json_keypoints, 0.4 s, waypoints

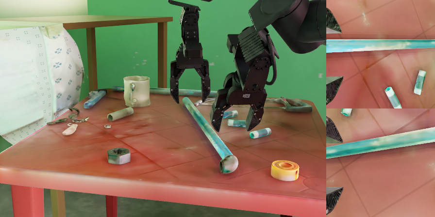R 376 -151 88, -8 -12 -99, 98 -22 -5, 70. L 339 99 82, -7 -54 -84, -99 14 0, 70. Camera 701 937 373, -21 -94 -26, -98 22 0
{"right": {"points": [385.7, -136.8, 207.0, 332.5, -140.9, 90.5, 420.0, -160.2, 85.8]}, "left": {"points": [347.9, 164.3, 183.1, 294.4, 105.6, 82.5, 383.5, 93.3, 82.5]}}

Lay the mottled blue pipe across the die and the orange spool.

{"right": {"points": [347.3, -158.3, 209.7, 294.1, -183.4, 96.1, 382.2, -193.8, 91.8]}, "left": {"points": [360.0, 145.4, 182.4, 310.4, 82.1, 83.9, 394.6, 72.6, 83.9]}}
